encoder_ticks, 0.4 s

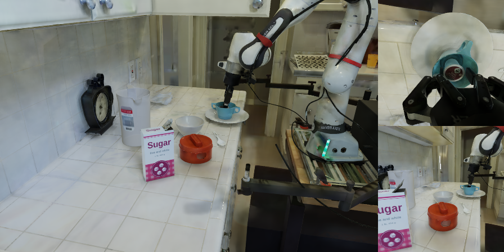R joints -18 -9 3 -155 7 155 -22, 435 -111 65, 17 0 -99, -1 100 0, 56. Camera 393 1181 523, 15 -90 -40, -99 -17 1
1847,1944,2081,290,2131,3816,1799,56

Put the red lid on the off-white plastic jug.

1839,1885,2090,315,2112,3722,1831,56
